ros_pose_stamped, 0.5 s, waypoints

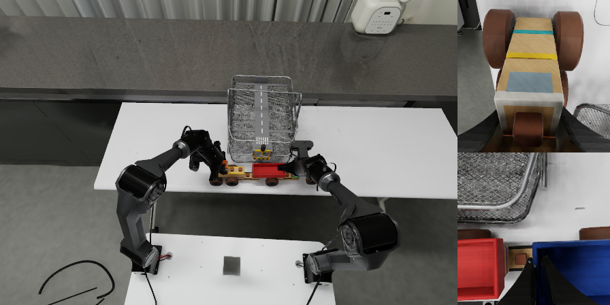R 330 -228 99, 45 2 -89, 5 -100 0, 4. L 322 44 87, 1 -39 -92, 100 4 -1, 31. Camera -130 -2 938, 52 3 -85, 5 -100 -1
right_pose: {position: {x: 0.3298, y: -0.2276, z: 0.0988}, orientation: {x: -0.973, y: -0.024, z: -0.230, w: 0.005}}
right_gripper: {position: 0.0039}
left_pose: {position: {x: 0.3224, y: 0.0440, z: 0.0868}, orientation: {x: 0.680, y: 0.706, z: -0.139, w: 0.139}}
left_gripper: {position: 0.0311}

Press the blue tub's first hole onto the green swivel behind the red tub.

right_pose: {position: {x: 0.3337, y: -0.2291, z: 0.0955}, orientation: {x: -0.971, y: -0.024, z: -0.236, w: 0.003}}
right_gripper: {position: 0.0000}
left_pose: {position: {x: 0.3245, y: 0.0483, z: 0.0850}, orientation: {x: 0.686, y: 0.703, z: -0.126, w: 0.138}}
left_gripper: {position: 0.0178}
